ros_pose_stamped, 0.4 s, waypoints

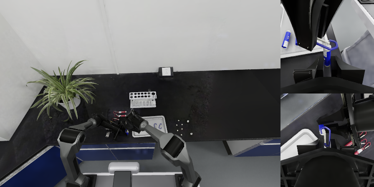R 313 47 104, 18 20 -96, 52 81 27, 13. L 295 71 44, -17 -75 -65, -98 16 6, 12. Camera -56 -58 921, 63 2 -77, 0 -100 -3
right_pose: {position: {x: 0.3133, y: 0.0471, z: 0.1039}, orientation: {x: 0.279, y: 0.950, z: 0.125, w: 0.059}}
right_gripper: {position: 0.0126}
left_pose: {position: {x: 0.2950, y: 0.0707, z: 0.0437}, orientation: {x: 0.597, y: -0.683, z: 0.249, w: 0.340}}
left_gripper: {position: 0.0121}

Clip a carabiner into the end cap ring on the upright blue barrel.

right_pose: {position: {x: 0.3174, y: 0.0543, z: 0.1159}, orientation: {x: 0.278, y: 0.947, z: 0.144, w: 0.069}}
right_gripper: {position: 0.0000}
left_pose: {position: {x: 0.2951, y: 0.0709, z: 0.0440}, orientation: {x: 0.596, y: -0.683, z: 0.249, w: 0.339}}
left_gripper: {position: 0.0000}
